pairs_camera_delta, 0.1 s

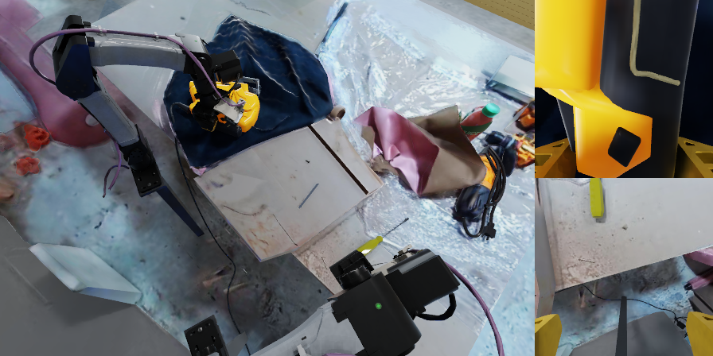R 184 210 504, 28 26 92, 51 77 -38, 77. L -159 -183 840, 4 45 89, -42 82 -39, 54. Camera 776, 0 -45 -89

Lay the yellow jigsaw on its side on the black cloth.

R: position x=+22 y=-8 z=+28 rotation rx=-0.9 ry=+0.3 rz=+1.1 grip=-6 | L: position x=-7 y=-1 z=-19 rotation rx=-1.9 ry=-1.5 rz=+0.6 grip=-1
